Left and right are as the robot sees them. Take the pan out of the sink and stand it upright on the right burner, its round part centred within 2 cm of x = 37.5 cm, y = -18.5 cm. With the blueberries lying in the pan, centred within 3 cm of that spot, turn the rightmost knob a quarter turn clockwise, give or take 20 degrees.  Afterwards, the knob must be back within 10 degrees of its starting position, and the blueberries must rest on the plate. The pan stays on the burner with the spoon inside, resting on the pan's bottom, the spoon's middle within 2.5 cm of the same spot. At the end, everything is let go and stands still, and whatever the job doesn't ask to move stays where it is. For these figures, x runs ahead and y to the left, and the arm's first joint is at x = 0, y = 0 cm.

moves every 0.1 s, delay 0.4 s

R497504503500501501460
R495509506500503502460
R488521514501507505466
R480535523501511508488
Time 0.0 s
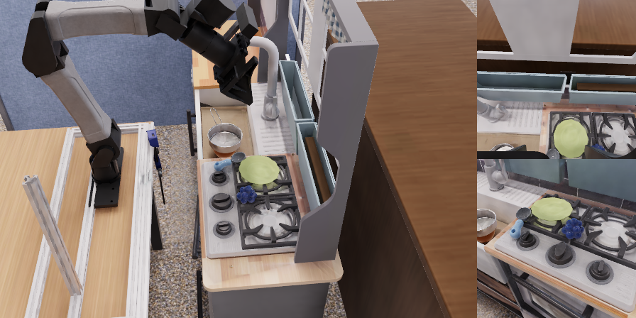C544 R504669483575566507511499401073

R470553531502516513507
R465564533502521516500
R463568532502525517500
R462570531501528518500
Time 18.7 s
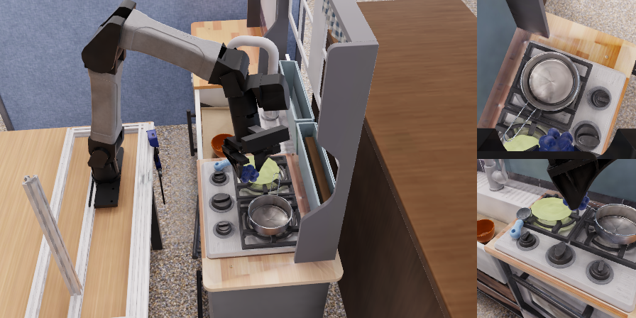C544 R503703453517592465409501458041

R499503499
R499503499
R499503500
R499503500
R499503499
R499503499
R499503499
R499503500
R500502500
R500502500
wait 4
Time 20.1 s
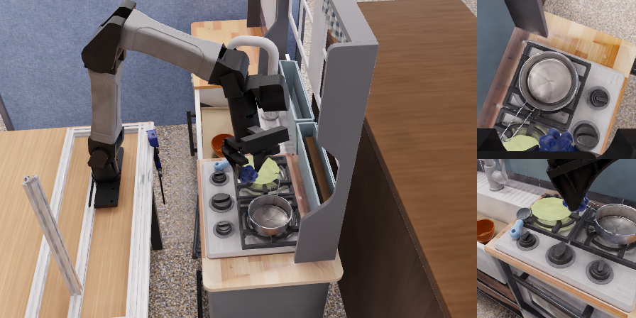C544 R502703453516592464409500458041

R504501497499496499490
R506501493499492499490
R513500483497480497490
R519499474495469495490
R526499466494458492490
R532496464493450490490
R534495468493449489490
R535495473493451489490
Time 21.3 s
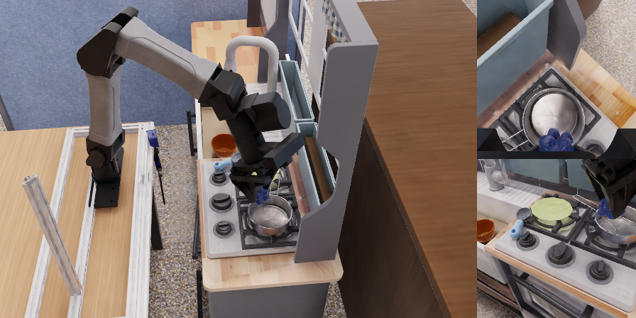C544 R509704437538588471439500421041

R510518501500493496490
R510510499499496495490
R511503499499497495490
R508501500500497496490
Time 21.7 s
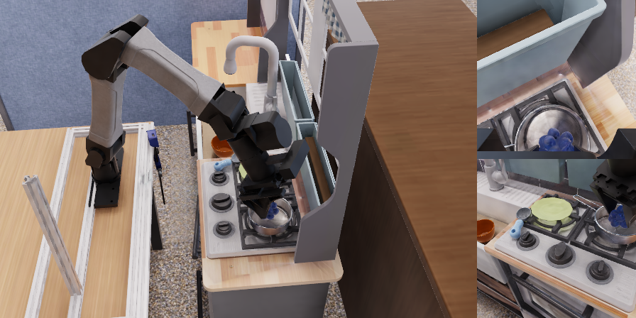C544 R512713434546586479461499408041

R505501501501498498490
R503502502
R503502502
R502502502
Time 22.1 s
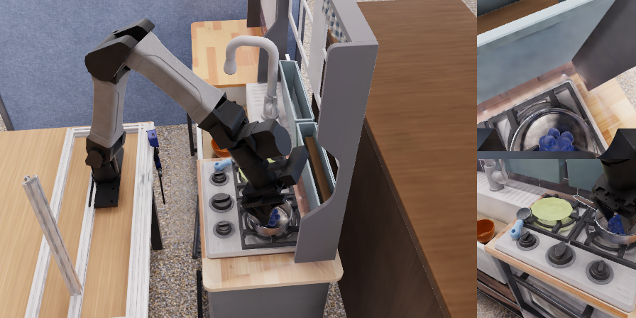C544 R514717434549585479463498407041

R502502502501498499514
R501502502501498499513
R500503501501499500513
R499502501
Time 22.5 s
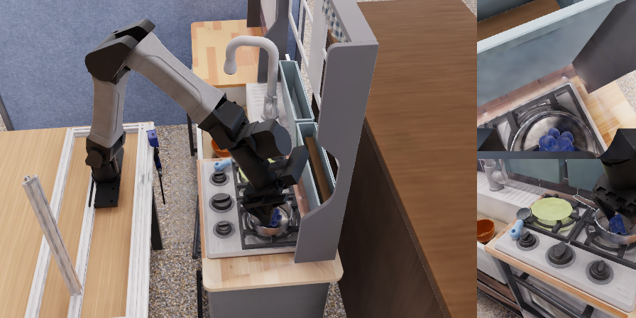C544 R515717434550584479463499407041

hold
R500497499
R500497498
R500497499
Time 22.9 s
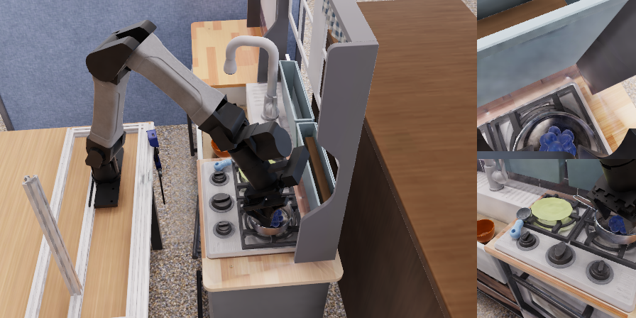C544 R515718435551584481465500406054

R500497499
R500497499
R500497499
R500497499
R500497499
R500497499
R500497500
R500497500
R500497500
R500497500
R500497500
R500497500
R501497500
R501497500
R501498500
R501498500
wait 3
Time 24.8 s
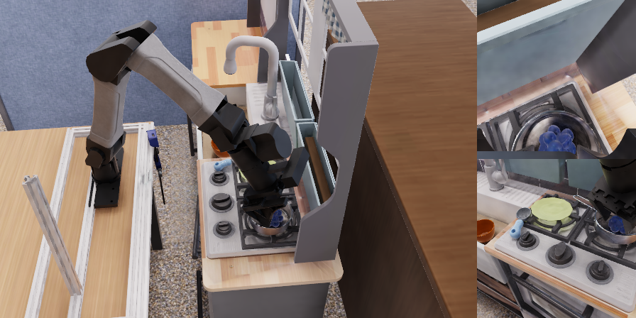C544 R515718435550584481465500406054

hold
R501493500
R501487500
R501471500
R502458499
R494461499500495502500
R484472499500491506500
R463494499502481514500
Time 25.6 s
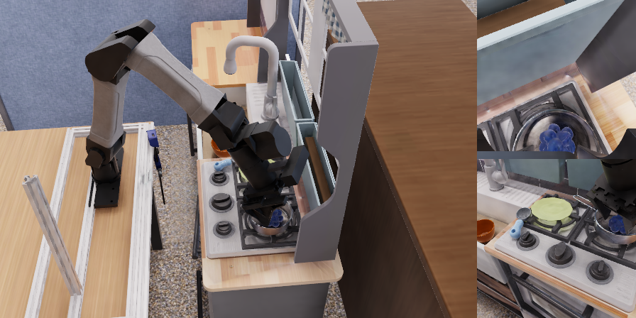C544 R514716435550585482465500406054

R448510499503473521500
R439516499503466525472
R438514501503462525472
R449516503503465521485
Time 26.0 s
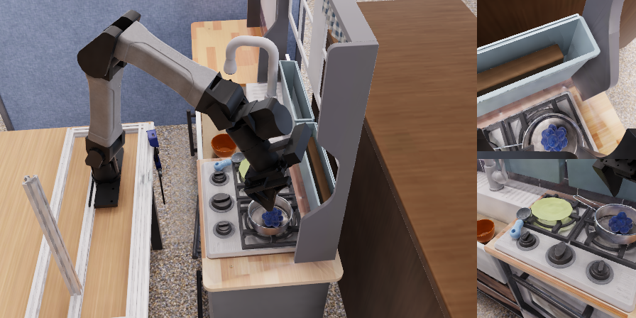C544 R515703433552583481469498405054

R459520503503469517507
R475527504503479511500
R484536505503487507500
R490538506504493505500
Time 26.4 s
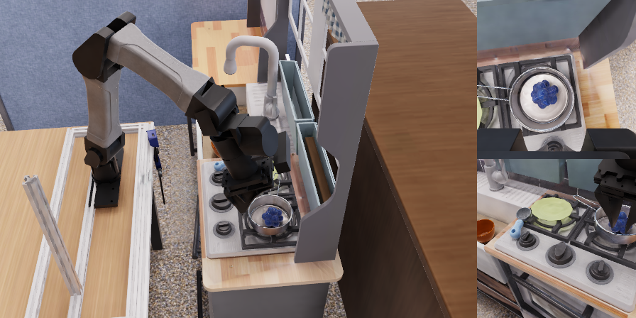C544 R497706431535594495497496400023

R496535503503496503500
R502529500502498501500
R503527499
R502523500
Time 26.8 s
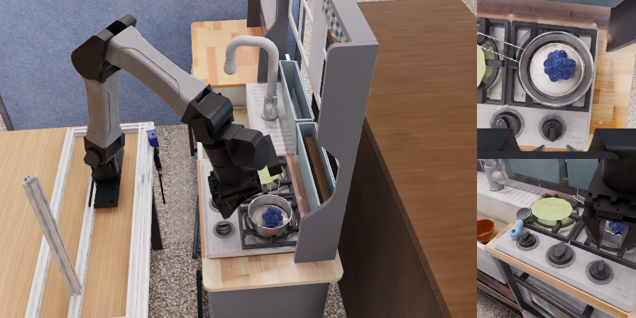C544 R489711431525597502517498402026

R501520501503499501500
R500517501503499502500
R499516502503499502500
R498516502503500502500
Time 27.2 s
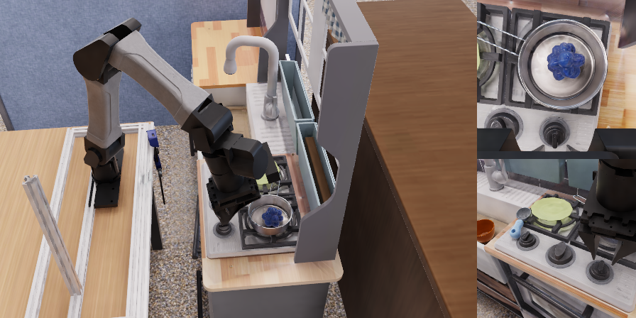C544 R489715431525597503519498402026

R498516503503500502500
R498514503503500502474
R498509502502500502474
R500503500501500500487
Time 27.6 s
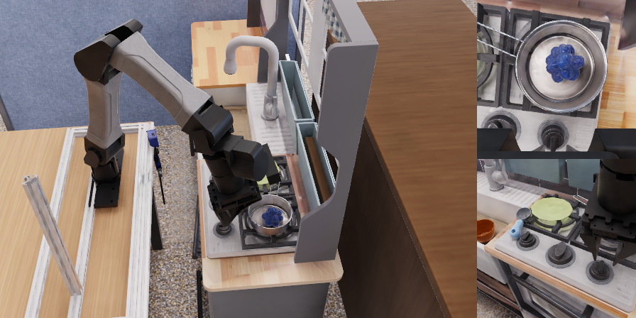C544 R489716431525597503520498402026

R501501500500500500494
R501502500500500500494
R501501499500500500495
hold
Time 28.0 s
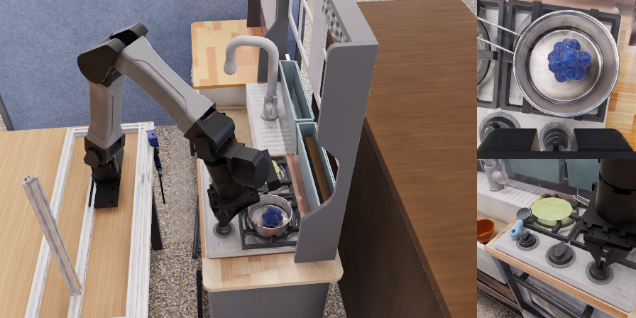C544 R489720432523597505520501402006

hold
R501502500500508500494
R501502500500516500495
R501502500500528500495
R501501500500537500494
R501502499500546500495
R501502500499551499495
R501502499499556499495
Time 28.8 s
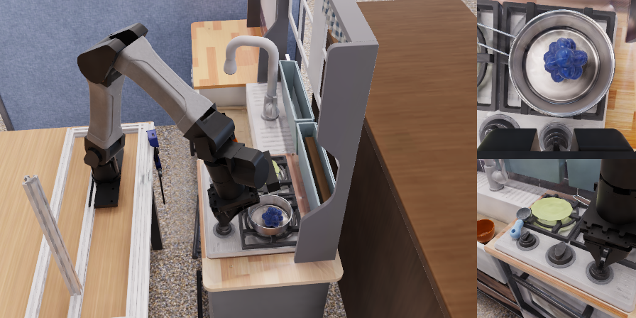C544 R489720432524597504513501401006

R501501499498559500495
R501502499499560500494
R501501499498560500495
R500502499498556500494
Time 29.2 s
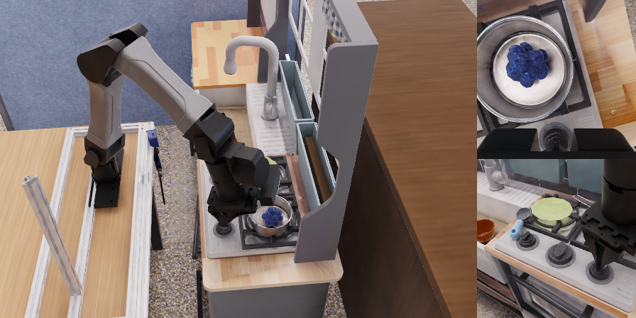C544 R489720432523597495472502404006

R500502499498553501494
R500502499498546501494
R500502499498540502495
R500502499499528502495
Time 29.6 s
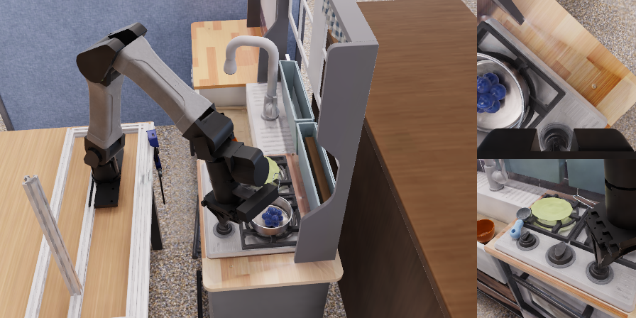C544 R489720432517597484426502433006

R500502499499517502495
R500502500498510502495
R500502500498506502495
R500502500498504502495
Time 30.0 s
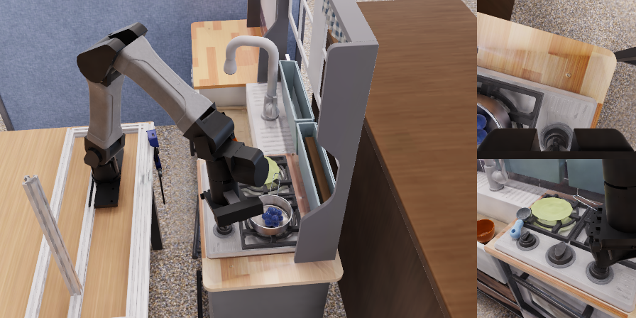C544 R489720432509597478405502469006

R500502499498502502495
R500502499499502502495
R500502500499502502495
R500502500498493502495
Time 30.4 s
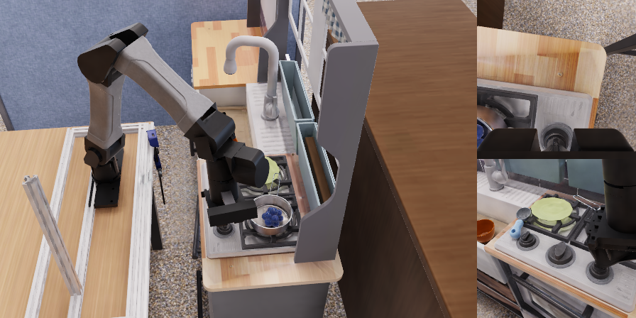C544 R489720432507597478402502478006

R500501500498485502495
R500502500498472502495
R500502500498463502495
R500502500498454501495
R500502500498448501495
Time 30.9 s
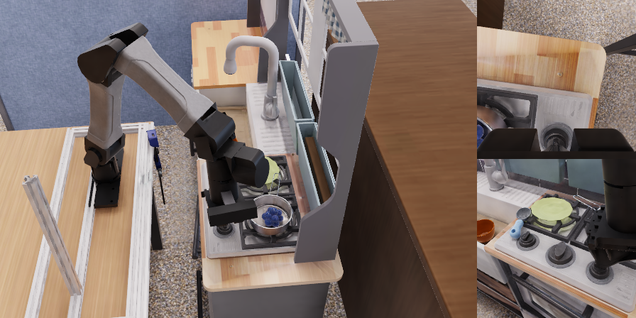C544 R489720432507597478403502477006

R500502500498444500495
R500502500498441500495
R500502500498440499495
R500502500498440499495
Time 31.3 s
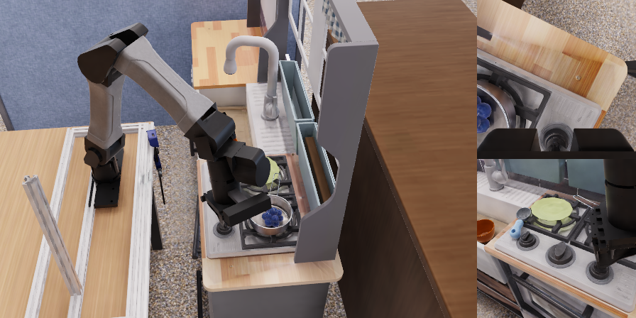C544 R489720432513597481416501445006

R500502500498443499495
R500502500499446499495
R500502499499454499495
R500502499499460499495
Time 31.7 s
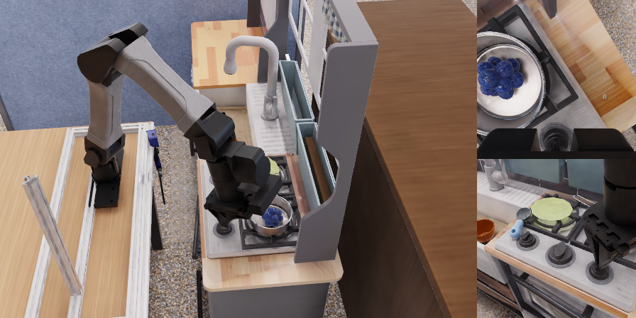C544 R489720432521597491458501409006

R500501500500473500495
R501501499500483500495
R501501500500491500495
R501500500500495501495
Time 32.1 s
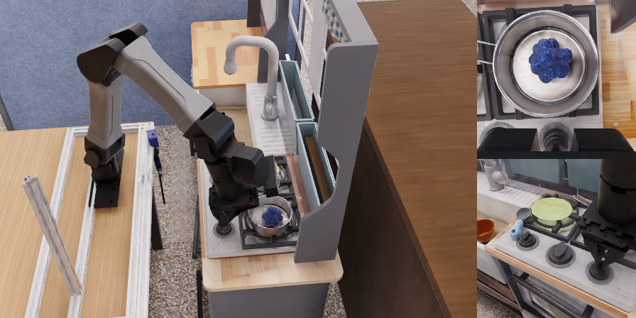C544 R489720432524597502506501400006

R501500499500496501517
R501499499500496501517
R501499500500497501516
R501496499
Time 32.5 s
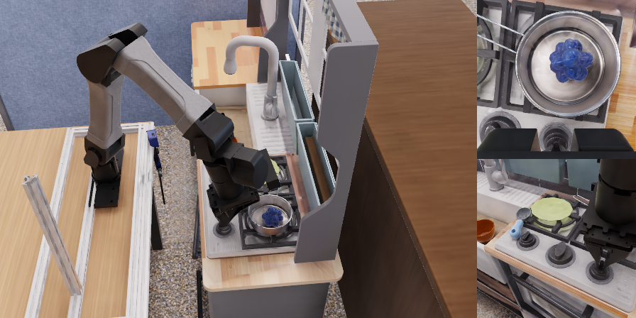C544 R489720432524597506522501402006

R501489499
R501482499
R502469499500503497500
R503458498500506493500
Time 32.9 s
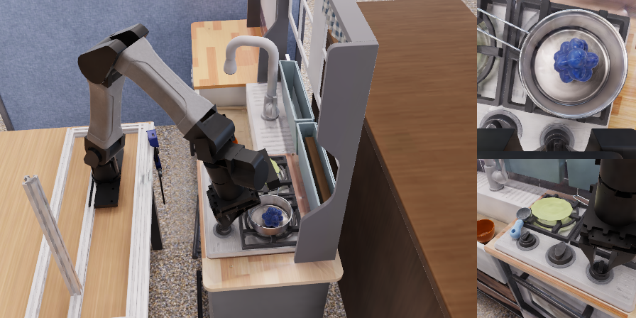C544 R489720432523597508525502403023

R503452499501512487533
R503447500502516481533
R504453501502516482521
R503465503502513485500
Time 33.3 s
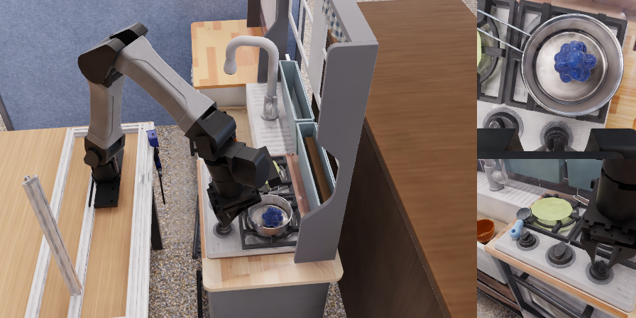C544 R489718432523597508525502403023

R502482505502509492500
R500492506503506496500
R499493504502504497500
R500493503501503497500
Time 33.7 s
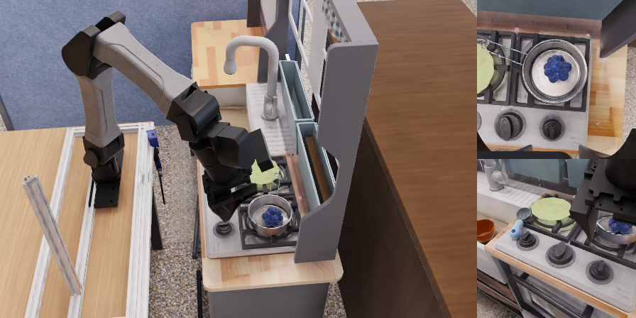C544 R490705430538592505514499401057

R499493502500503498500
R499493502500503498500
R499492501499503498500
R500493501
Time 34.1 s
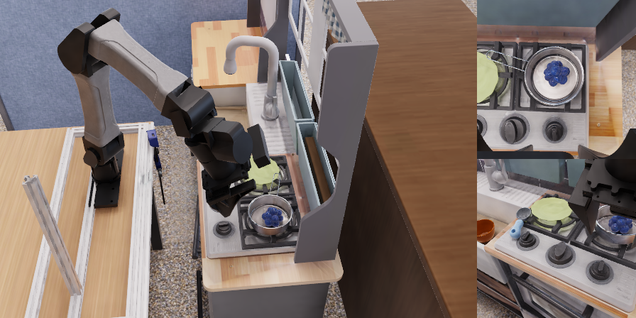C544 R490704431542591505511501401056

R500495500
hold
hold
R499502500
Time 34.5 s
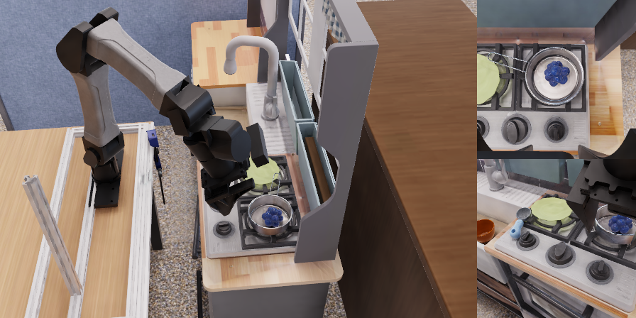C544 R490702432543590505508501400056

hold
hold
hold
hold
hold
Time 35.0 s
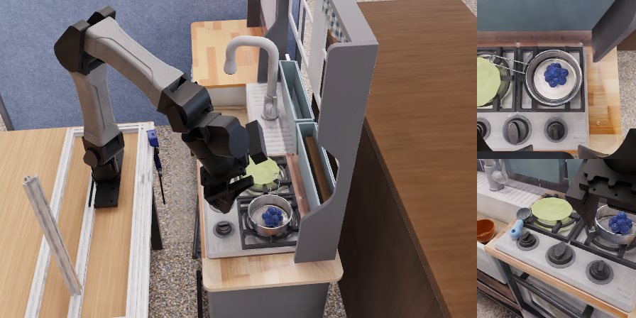C544 R490702432544590504507501400056

R507501500
R513503501500501500500
R532506503500503499500
R549509504501504499500
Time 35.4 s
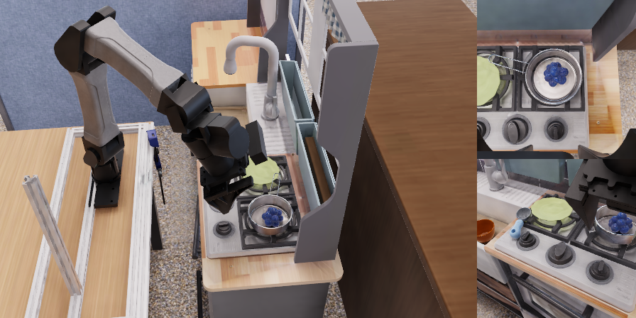C544 R490702432544590504507501400056

R560509503500505498500
R562507502500507497500
R550507500499507497500
R539509499500507497500
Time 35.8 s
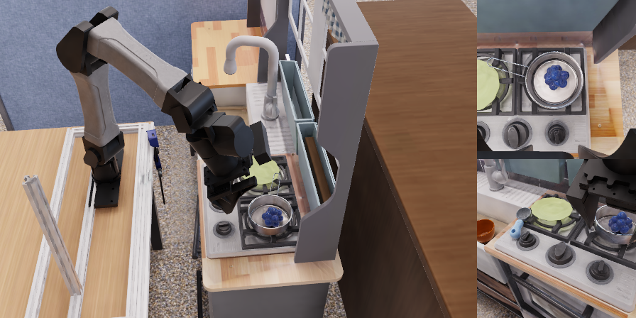C544 R492702432543590503506500400056

R524514498500505498500
R517519498500504499500
R512521498
R509526500
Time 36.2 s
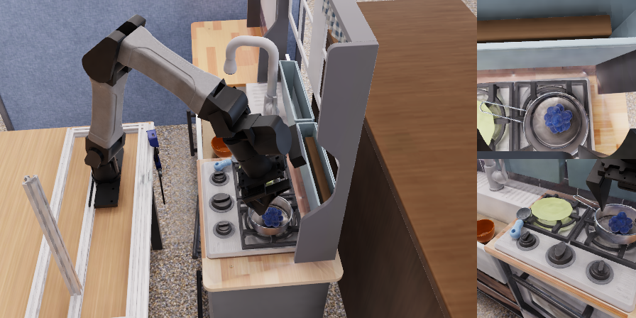C544 R510707434544590502503500400056

R504527502
R503527502
R503520502
R504513502
